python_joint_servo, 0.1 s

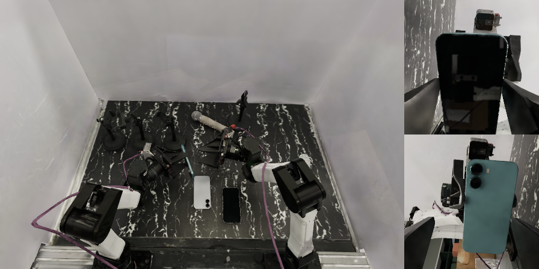R joints 24 118 56 64 -53 92, 358 26 173, 22 97 0, 0 0 -100, 90. L joints -14 95 24 64 30 -88, 343 102 149, 71 -70 -9, 9 -4 100, 71. Camera -82 36 943, 57 -1 -82, 1 -100 2
right.servo_j([0.412, 2.060, 0.984, 1.109, -0.922, 1.604])
right.gripper.move(0.090)
left.servo_j([-0.237, 1.657, 0.420, 1.119, 0.529, -1.544])
left.gripper.move(0.071)

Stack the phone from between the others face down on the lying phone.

right.servo_j([0.418, 2.060, 1.014, 1.072, -0.943, 1.610])
left.servo_j([-0.244, 1.637, 0.440, 1.181, 0.529, -1.565])
left.gripper.move(0.030)
